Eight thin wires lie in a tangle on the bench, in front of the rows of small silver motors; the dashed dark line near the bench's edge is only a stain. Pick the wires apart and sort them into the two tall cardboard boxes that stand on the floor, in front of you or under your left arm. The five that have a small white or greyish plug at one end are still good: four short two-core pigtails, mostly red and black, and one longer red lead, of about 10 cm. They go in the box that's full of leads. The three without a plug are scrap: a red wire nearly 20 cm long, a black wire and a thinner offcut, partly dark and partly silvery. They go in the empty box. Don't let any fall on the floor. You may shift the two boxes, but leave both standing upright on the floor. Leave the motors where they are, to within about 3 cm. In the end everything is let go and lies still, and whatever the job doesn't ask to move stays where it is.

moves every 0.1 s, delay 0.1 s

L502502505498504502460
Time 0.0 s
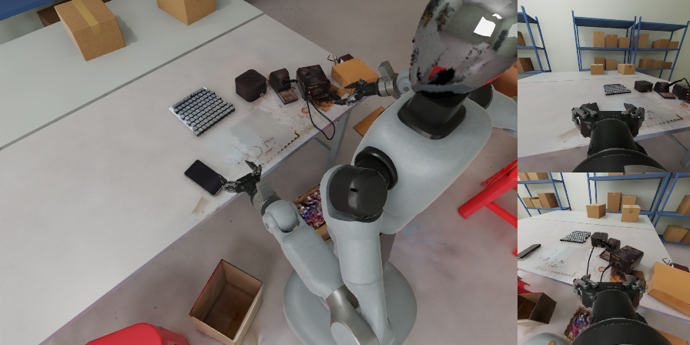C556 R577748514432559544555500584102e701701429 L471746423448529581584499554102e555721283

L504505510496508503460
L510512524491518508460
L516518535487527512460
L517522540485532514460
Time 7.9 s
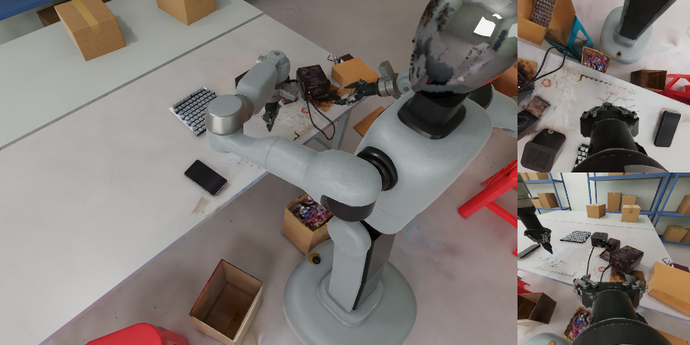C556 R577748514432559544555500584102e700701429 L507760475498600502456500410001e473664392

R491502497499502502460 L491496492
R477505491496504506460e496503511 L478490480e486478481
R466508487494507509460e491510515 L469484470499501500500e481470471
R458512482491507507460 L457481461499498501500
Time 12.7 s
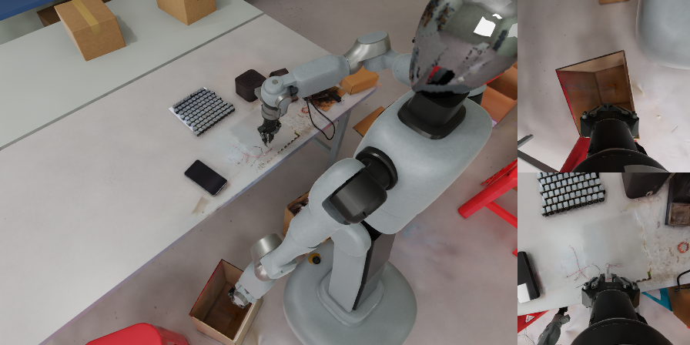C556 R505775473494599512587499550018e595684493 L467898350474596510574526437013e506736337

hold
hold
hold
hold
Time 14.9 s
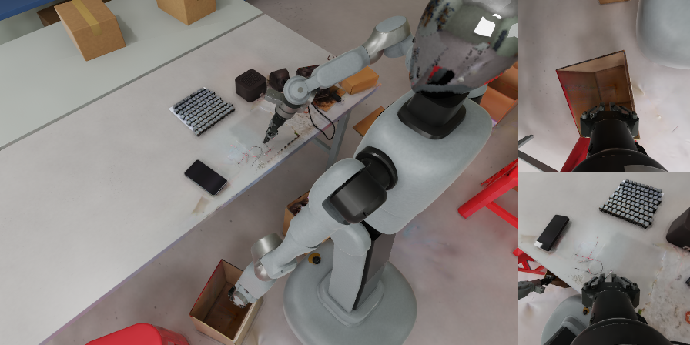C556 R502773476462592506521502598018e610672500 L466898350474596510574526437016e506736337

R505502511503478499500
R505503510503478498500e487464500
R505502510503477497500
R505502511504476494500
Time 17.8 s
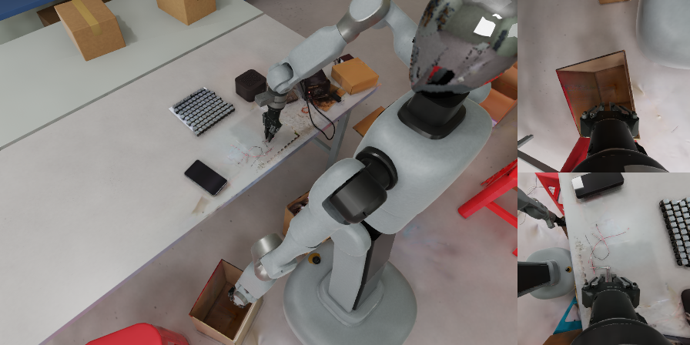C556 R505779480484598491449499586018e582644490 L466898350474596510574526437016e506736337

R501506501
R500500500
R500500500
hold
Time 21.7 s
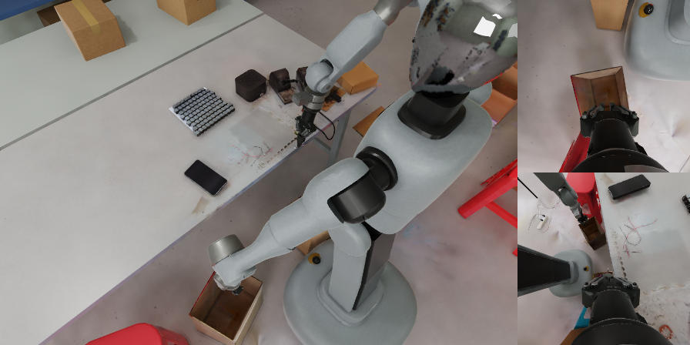C556 R539772460479595479451508587001e607634497 L469870356499600504579503438016e476708323

R538554475497507500500 L526441530499499491500e484465479
R534558481498508500500 L524441530500499492500e489469479
R530561486499509500500 L525442534501499493500
R527563492501509500500 L523442534501500494500
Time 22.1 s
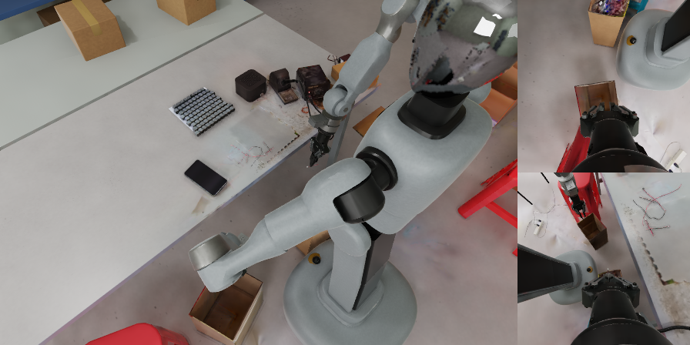C556 R551795453474595480461509592001e611651501 L477846365510599501580493440016e469694316

R524564496502509500500e511561502 L524443536502500494500
R521564498502509500500e515563498 L523444535502499494500
R519565501501510501500 L522444535502499495500
R516564504502510501500 L522444536502500496500
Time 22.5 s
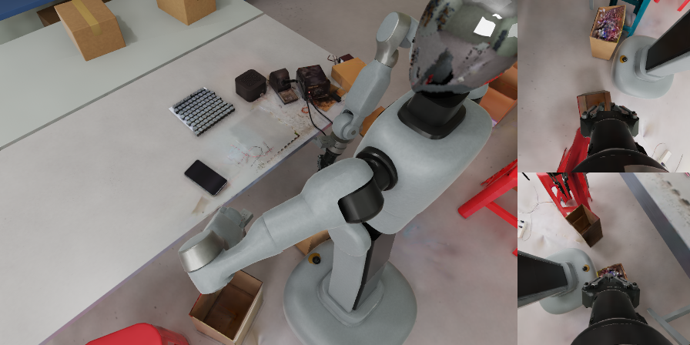C556 R559820453471595486473505596001e614674500 L486824378518598502580487442016e466685313

R517565508502509499500 L522445537503500495500
R515565507502509499500e510555483 L521446539503500495500
R514565512502509499500e513554479 L517448540503500496500
R515565512501510499500 L516448543504500496500
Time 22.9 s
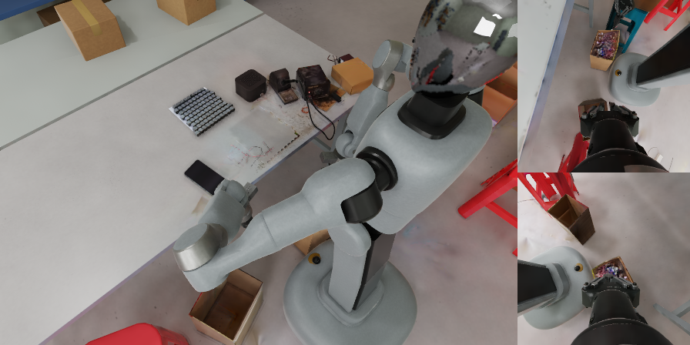C556 R565846456470595493485503599001e615694494 L494802392524597504580483442016e464677315

R513564515501509499500 L514450544504501496500
R512563516501508498500 L510453544503502498500
R512560517502508498500 L507457546e484453550
R510556516503507498500e504546461 L503459548502501500500
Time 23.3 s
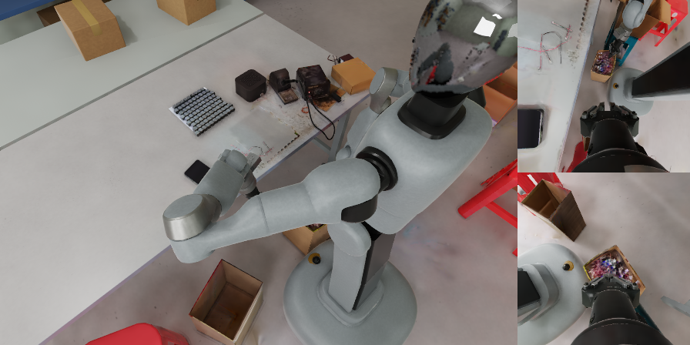C556 R569870463471596497497502600001e616713482 L501782411530595508579480441016e459664329

R511551514503506498500e504543459 L497468553502500502500
R511547513504507498500 L494476557501499504500e500461562
R509537512505506499500 L488489562500498508500e506465572
R507530508506506499500 L481500563501497511500
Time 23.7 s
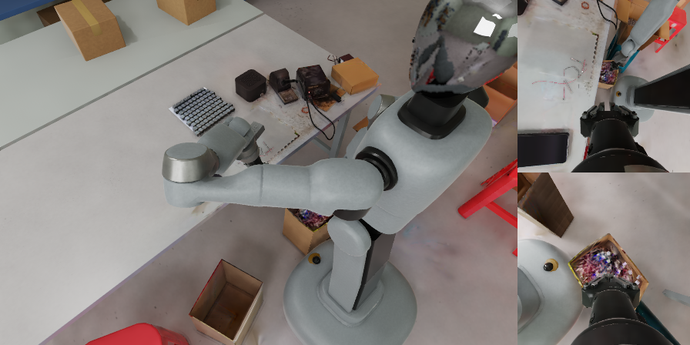C556 R572888467473596504505497600001e615727467 L501771435526596511580485442016e458651353

R506519506504504499500 L480511555501497512500
R503511502502502500500 L481514549501497512500e519490558
R501505502501501501516 L486511532500498508500e516490542
R501502498500501500516 L489506519501499505500
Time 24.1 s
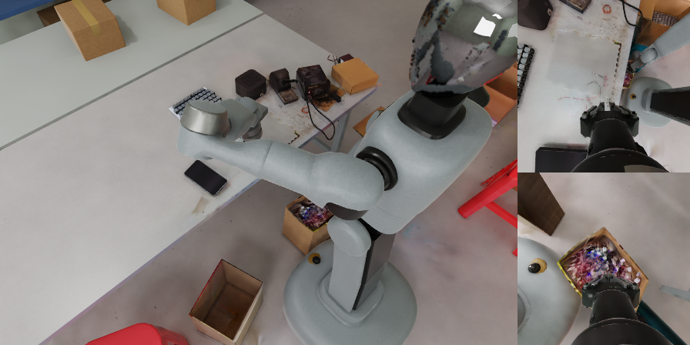C556 R574893470474596509508492599005e613733458 L496776454512599512583497444016e464645374

R501501496500500500512 L492504508500499503500
R500501497 L499502502e504496507
Le502496504
R500500498 L498500501
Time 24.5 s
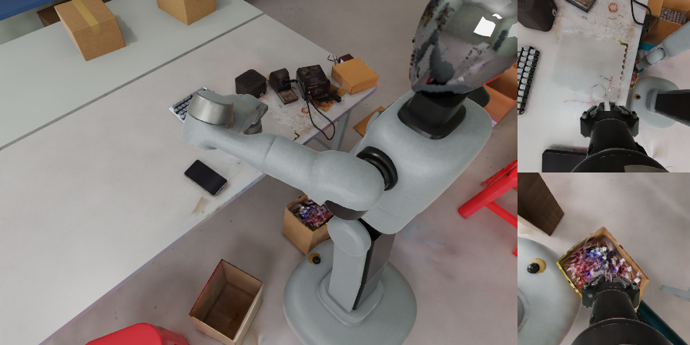C556 R574894470474596510509492599017e613734457 L494777455510599512584498445016e466644379

R500500497
hold
hold
hold
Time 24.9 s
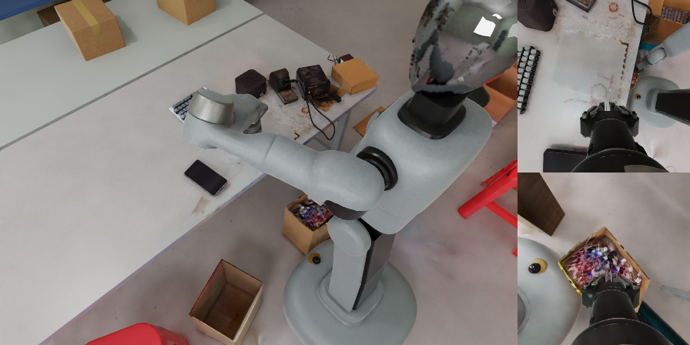C556 R574894469474596509509493599017e613734457 L494777455509599512584499445016e466644379

hold
hold
hold
hold
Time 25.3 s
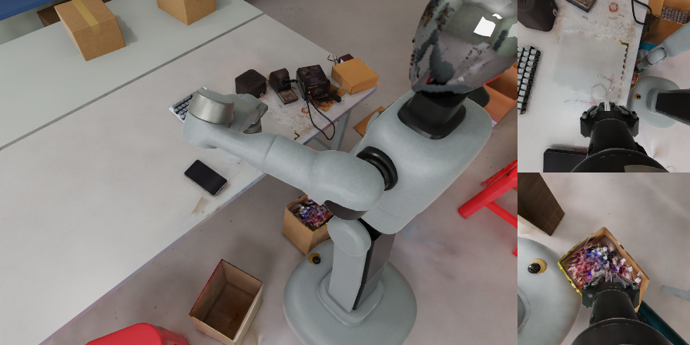C556 R574894469474596509509493599017e613734457 L494777455509599512584499445016e466644379

hold
hold
hold
hold
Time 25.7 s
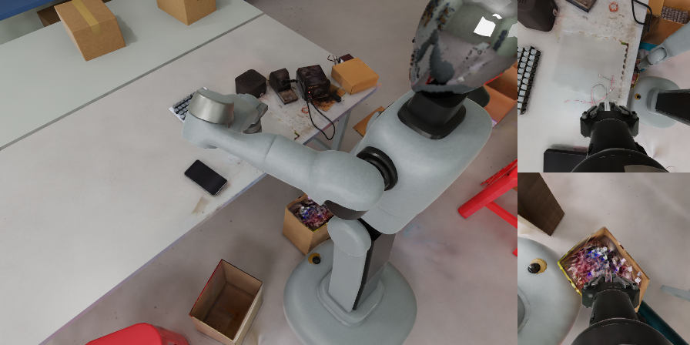C556 R574894469474596509509493599017e614734457 L494777456509599512584499445016e466644380

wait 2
L500503500
L500506500
L500505500e507490510
L500505500e509486514
L496505500
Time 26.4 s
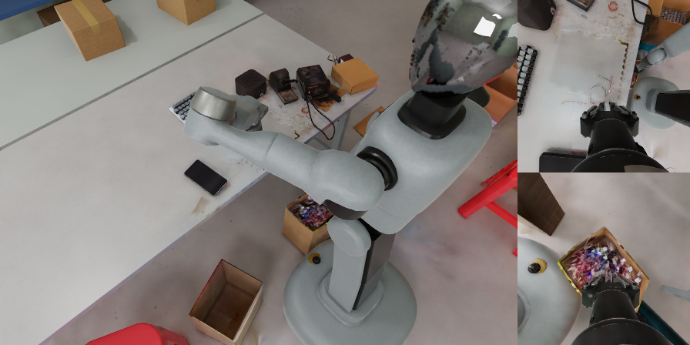C556 R574894469474596509509493599017e614734457 L495778456510599512584498445016e468642382

L496505498
L499504498e509489511
L500505498e512486515
L496503499
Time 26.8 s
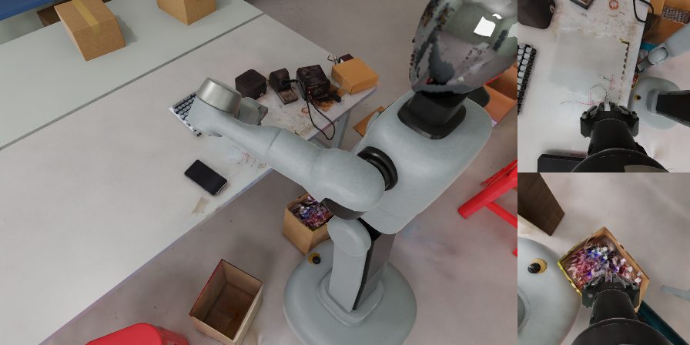C556 R574894469474596509509493599017e614734457 L495780456510599513584499445016e470640385

L496504498
L500500500
L500500500
hold
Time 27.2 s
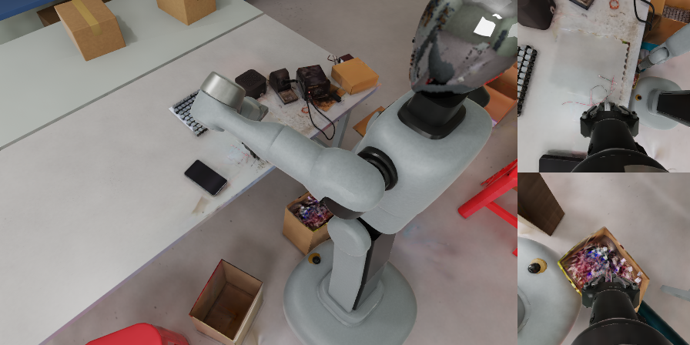C556 R574894469474596509509493599017e614734457 L494780457509599512584499445016e472638387

hold
L500503499
L500505499
L500505499500500499484
L501504498500500499484e503497504
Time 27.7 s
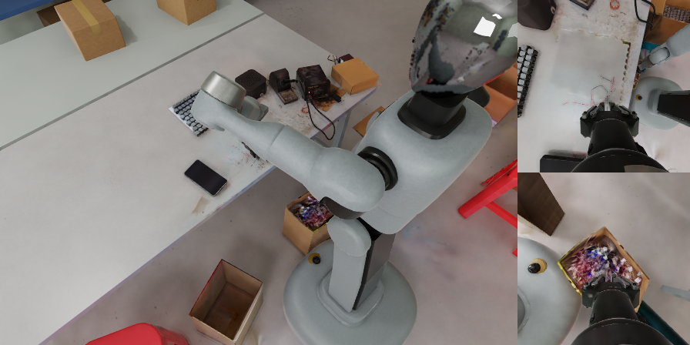C556 R574894469474596509509493599017e614734457 L494780458509599513584499445009e472638388

L502504496500500500492e504496504
L501503495
L501503495
L501503495
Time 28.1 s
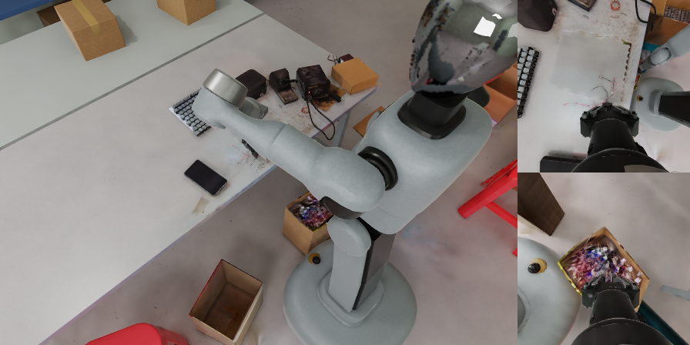C556 R574894469474596509509493599017e614734457 L494781458509599514584500445001e473637388

L501497495
L501490495
L493473490
L484459486e503461481
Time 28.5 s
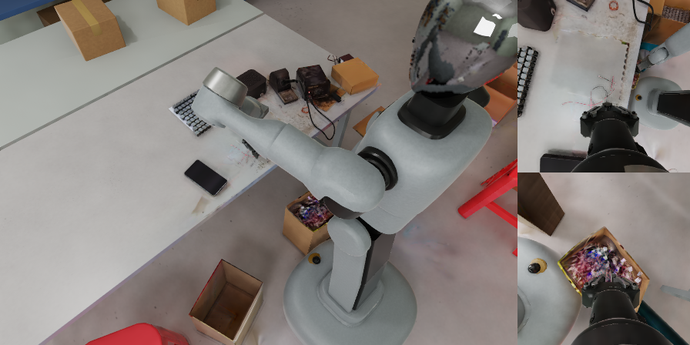C556 R574894469474596509509493599017e614734457 L494776456510599513584499445001e473633387

L487472490e504471489
L497492496
L503502495
L501501497
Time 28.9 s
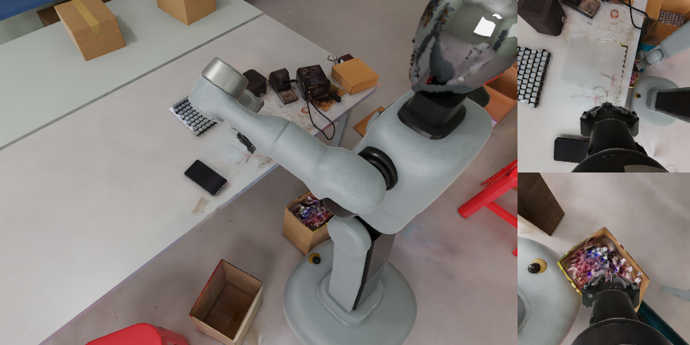C556 R574894469474596509509493599017e614734457 L490769454509599513584500445001e474626383

L500501498
hold
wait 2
R499498500499501500500 L496499496500497500500
R498495499498502501500 L491497492500494500500
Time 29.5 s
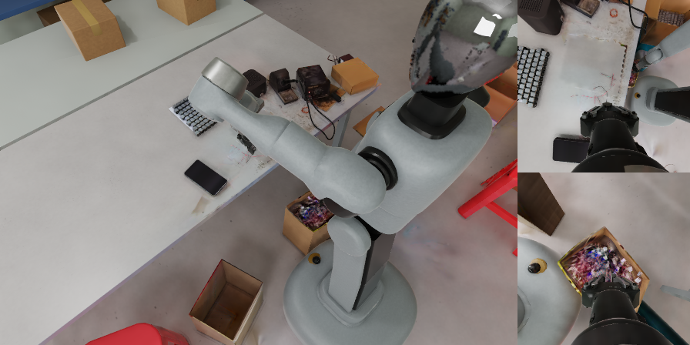C556 R574893469474596509509493599017e614732459 L490769453509599513584499446000e473625381

R495484498497506501500 L476492479502485501500
R492475496496508502500 L465487470504478503500e492480463
R487464491495511503500 L458487458504472503500e493478455
R486458489496513502500 L457486455504469503500
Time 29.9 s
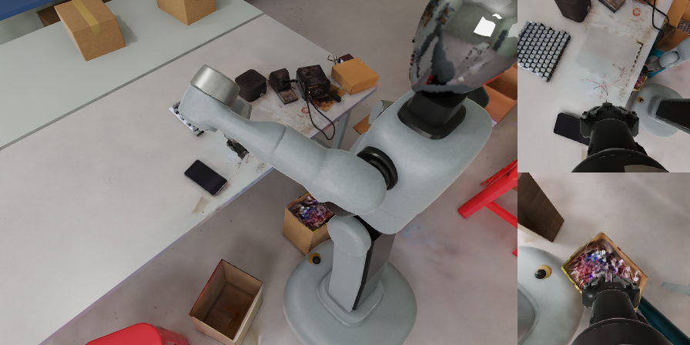C556 R572885469473596509520496598017e619726469 L477765442501598520597504474000e469622367

R483449484496514501500 L456489449504467503500
R480444483496515501500e532475527 L460489450504467503500
R477439480496515501500e535478520 L464490448503465502500e498495446
R476436479496516502500 L464490448504463502500e501498447
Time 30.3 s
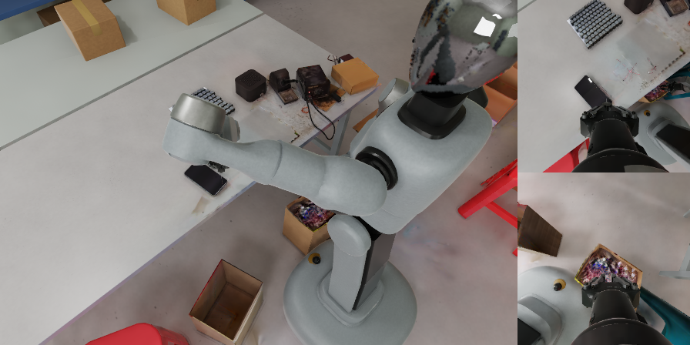C556 R567863466476596512541499591017e628716480 L458760421486596522596508526000e466619344

R474435477495515502500 L469492444503461501500
R473436478495514501500 L475495440502460500500
R471436479495513502500 L485500438500460499500
R470436478495512502500e515495501 L494505436499460497500
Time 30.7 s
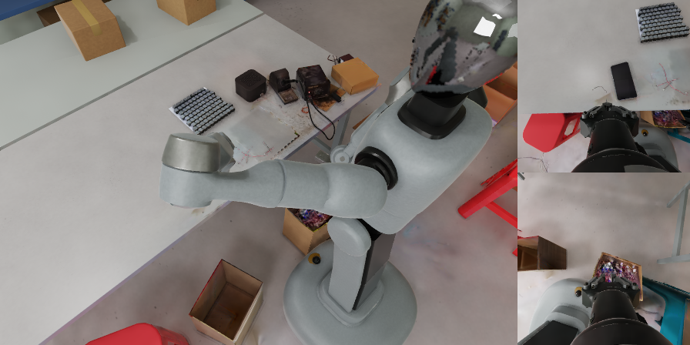C556 R558838458478597512560504580017e636710485 L446758397474596512564507576000e467622323

R471437480495511502500e513500498 L506515438497464495500e503533450
R471439477494511503500 L513522441496468494500e503544449
R471440478494511503500 L519534450497474493500
R468439480494511503500 L519542457497479493500
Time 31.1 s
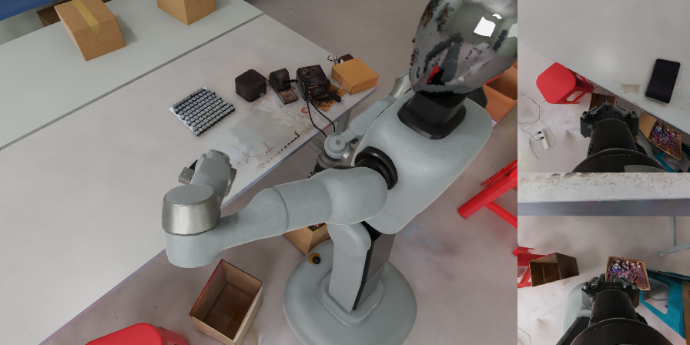C556 R548814451479597509573510568017e638708486 L450767373480598497523508597000e468635306

R464438482494510504500 L516553463498487492500e499540483
R464439482494509504500e486506498 L511559470500493493500e497539490
R462440484494510504500e481506497 L508561478502498494500
R460442483493511504500 L504560484502502495500
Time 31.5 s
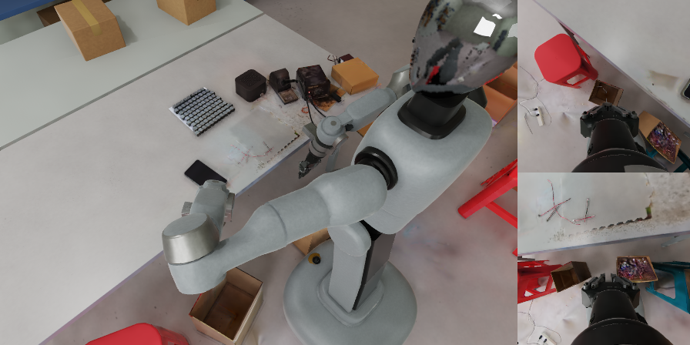C556 R535791445477597505582517554017e632708486 L456791361491599495512506599000e466648304

R455446488493511504500 L504561485503505495500e486524525
R450449492493513505500 L504562487504507495500e489532522
R443462501494517501500 L506564487504508495500
R438473507494519498500e437486499 L503565491504510496500
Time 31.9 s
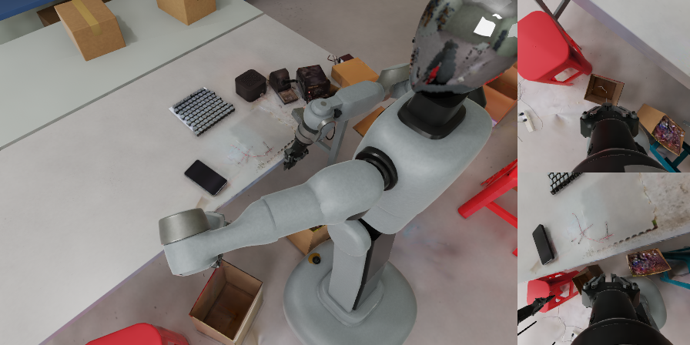C556 R517772441474597500591524535017e616708485 L460817357499600503522498598000e461659316

R439490515494520493500e434480497 L501566490504511498500e495548531
R445503523496520489500 L498566489504512499500e502554523
R455512522495520487500 L499567489503513500500
R460514519494520488500 L498567492503515501500
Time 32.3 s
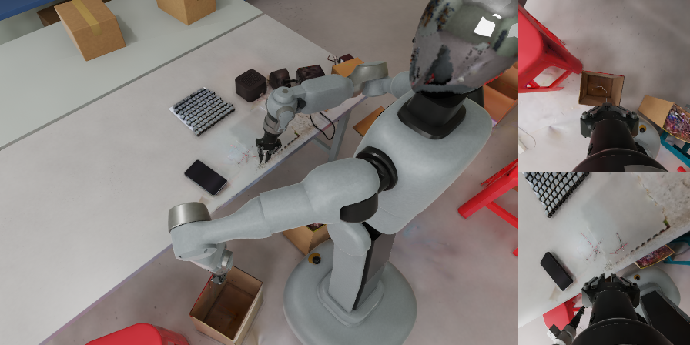C556 R496771447487599498599513507017e592703481 L463844354504600509539490592000e461679329

R468513517495518489500e456483484 L499567493503518503500
R474511514495516490500e461482485 L499566490501519505500e527565518
R482506514498511494500 L501565492499522507500e534564515
R491504507499507497500 L501564494499523509500
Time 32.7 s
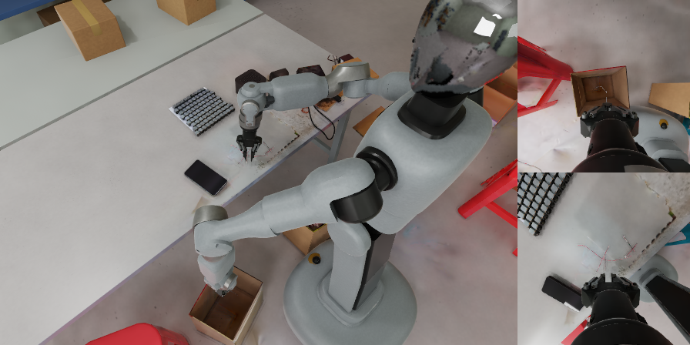C556 R486775453499600493599500485017e578700476 L466871351503599510564491576000e471704340

R496502502499503499500 L501559496497525512500
R498500499 L500554493495527515500
L500542495493526515500
L500532496492523515500
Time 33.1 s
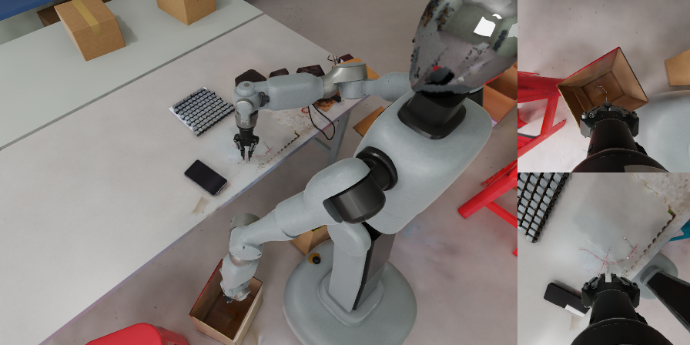C556 R485776453500600492598499482017e576699474 L470894349489599506588507547000e490726347

L496518500495515511500
L497509500497509507500
L492501498498504504517
L497500501500501501517
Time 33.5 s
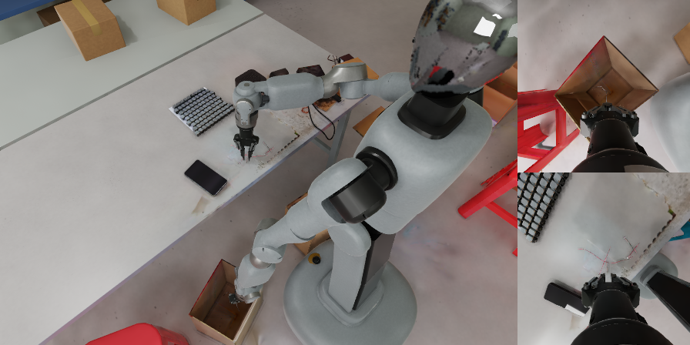C556 R485776453500600492598499482017e576699474 L469899349478598503593520532003e503734348

L499500500500500500514
hold
hold
hold
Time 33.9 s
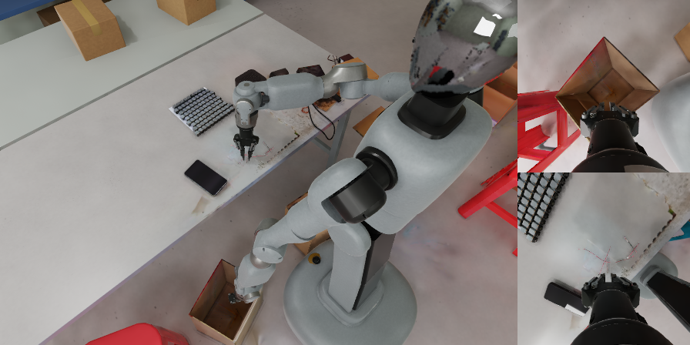C556 R485776453500600492598499482017e576699474 L469898349478598503593520532017e503734348

hold
hold
hold
hold
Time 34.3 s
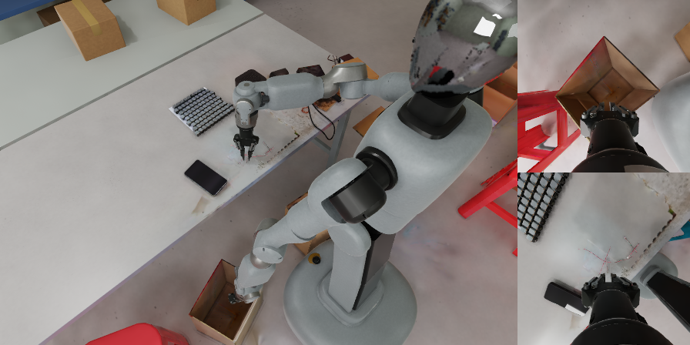C556 R485776453500600492598499482017e576699474 L469899349478598503593520532017e503734348

R500503501
R500506501
R501506500
R502507499
R502508500
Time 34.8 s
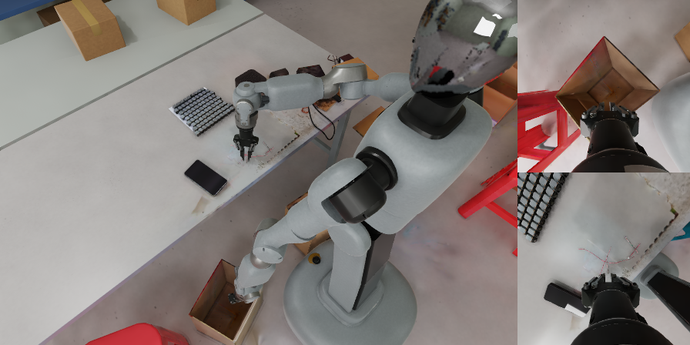C556 R484777453499600491598499482017e576700474 L469899349478598503593520532017e503734348

R502507500
R502505501
R501505500
R501506500
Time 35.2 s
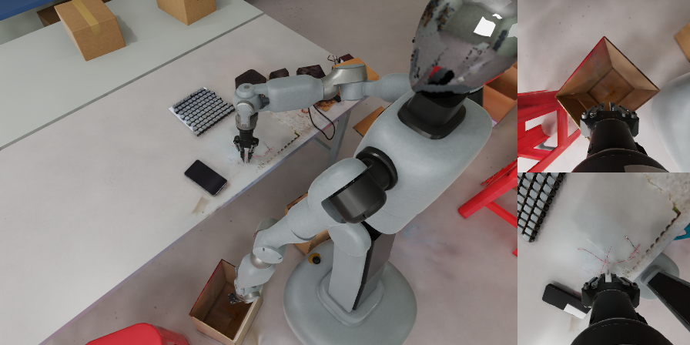C556 R485779453499600491598499482017e576700474 L469899349478598503593520532017e503734348

R502506500
R502506501
R500500500
hold
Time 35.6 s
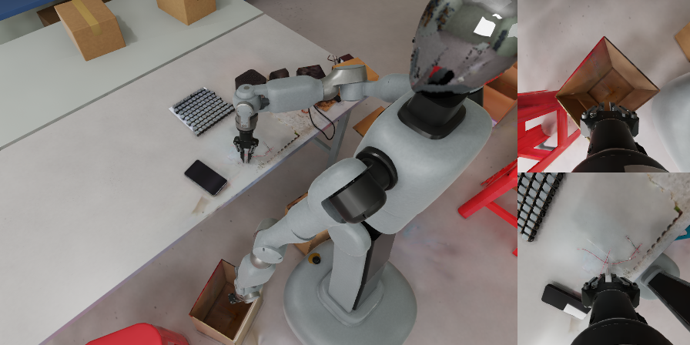C556 R484779453499600491598499482017e576700473 L469899349478598503593520532017e503734348

hold
hold
R501503501
R501505501
R501505501500500500489
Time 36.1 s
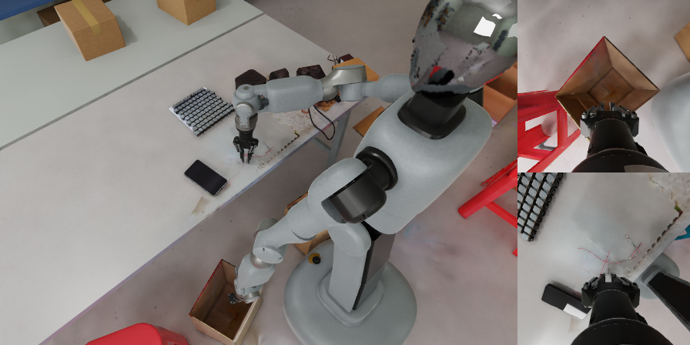C556 R484779453499600491598499482017e576700473 L469899349478598503593520532017e503734348

R501505501500500500489
R502504501500500500493
R503503500
R503503500
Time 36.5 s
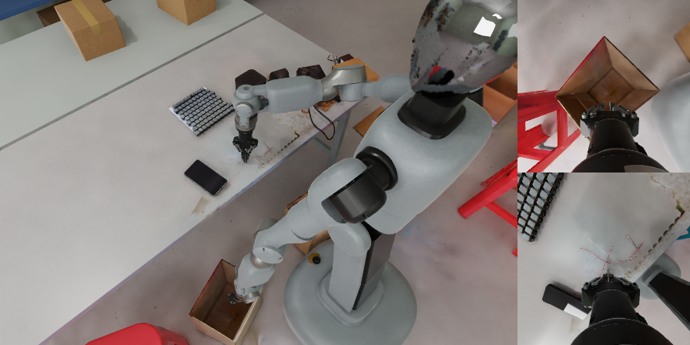C556 R484779453498600491598500482003e576700473 L469899349478598503593520532017e503734348

R502503500
R502503500
R502497500
R502491500
R508475507
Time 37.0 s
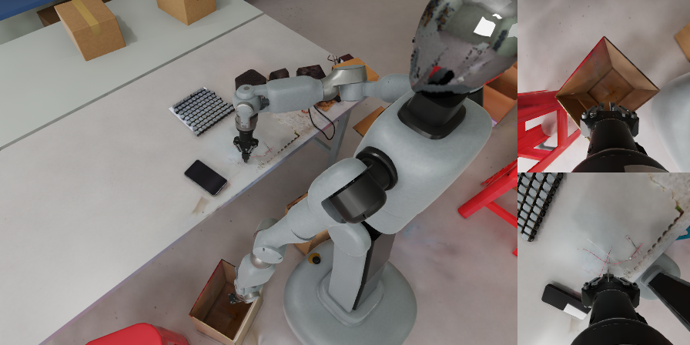C556 R485779453499600491598499482003e577699475 L469899349478598503593520532017e503734348

R513461514
R507471512
R501488507
R500499498
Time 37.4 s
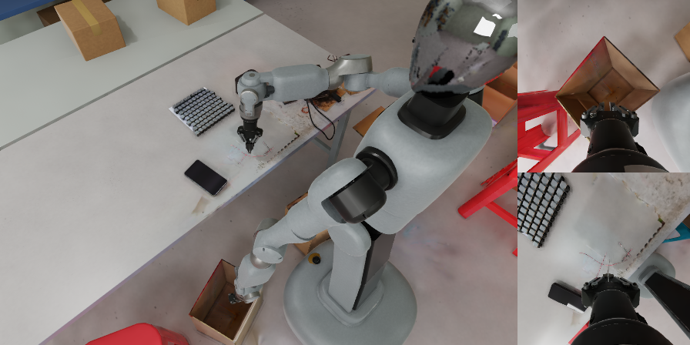C556 R488770457499600491598499482003e580695480 L469899349478598503593520532017e503734348

R499498499
R499498499
R499498499
R499498499
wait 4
R502499499501497501500
R504498497502494502500
R513496494505484505500
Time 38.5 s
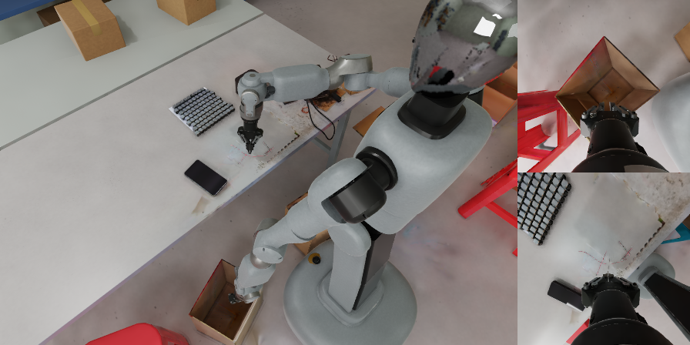C556 R489769456498600492599501486003e582695481 L469899349478598503593520532017e503734348

R520494490507475508500
R530493483509465509500
R536492478510458509500
R545495475510454507500
